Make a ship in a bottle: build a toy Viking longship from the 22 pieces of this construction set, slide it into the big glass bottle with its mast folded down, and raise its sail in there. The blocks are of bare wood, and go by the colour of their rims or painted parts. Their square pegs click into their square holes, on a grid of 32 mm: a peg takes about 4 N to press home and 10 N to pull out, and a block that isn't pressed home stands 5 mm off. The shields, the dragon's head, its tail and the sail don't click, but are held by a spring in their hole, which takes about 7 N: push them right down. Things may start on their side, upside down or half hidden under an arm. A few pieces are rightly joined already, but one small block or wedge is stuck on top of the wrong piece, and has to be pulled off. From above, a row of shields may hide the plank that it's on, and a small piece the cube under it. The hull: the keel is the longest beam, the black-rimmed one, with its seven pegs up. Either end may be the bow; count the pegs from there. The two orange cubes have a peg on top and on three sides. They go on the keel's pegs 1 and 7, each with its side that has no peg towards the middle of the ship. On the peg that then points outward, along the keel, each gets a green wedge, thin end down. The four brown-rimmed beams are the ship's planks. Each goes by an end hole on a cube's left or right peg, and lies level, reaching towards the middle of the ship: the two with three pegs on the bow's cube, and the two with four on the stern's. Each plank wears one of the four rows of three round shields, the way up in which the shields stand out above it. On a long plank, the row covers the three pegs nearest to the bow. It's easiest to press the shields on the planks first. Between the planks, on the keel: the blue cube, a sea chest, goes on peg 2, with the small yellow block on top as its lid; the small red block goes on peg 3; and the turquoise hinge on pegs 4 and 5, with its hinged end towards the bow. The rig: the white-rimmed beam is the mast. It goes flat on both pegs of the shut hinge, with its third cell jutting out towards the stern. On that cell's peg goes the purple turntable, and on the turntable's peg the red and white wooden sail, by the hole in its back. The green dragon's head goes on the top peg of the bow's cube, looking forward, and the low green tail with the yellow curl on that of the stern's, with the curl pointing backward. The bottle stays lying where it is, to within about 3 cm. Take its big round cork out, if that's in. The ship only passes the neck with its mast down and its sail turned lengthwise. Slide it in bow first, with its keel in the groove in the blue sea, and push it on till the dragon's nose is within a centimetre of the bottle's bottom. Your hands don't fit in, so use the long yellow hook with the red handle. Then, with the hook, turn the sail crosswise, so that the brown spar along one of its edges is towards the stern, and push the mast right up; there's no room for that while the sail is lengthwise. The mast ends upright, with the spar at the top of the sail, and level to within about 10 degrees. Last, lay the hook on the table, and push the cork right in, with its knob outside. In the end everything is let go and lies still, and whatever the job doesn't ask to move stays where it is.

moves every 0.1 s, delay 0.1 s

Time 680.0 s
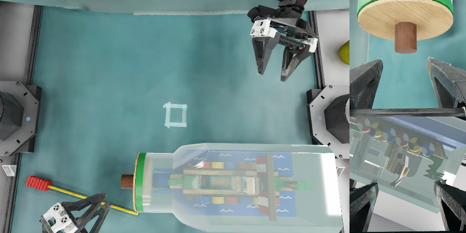C578 R556628303475540412592538491060 L463636232572538558500584446046

done
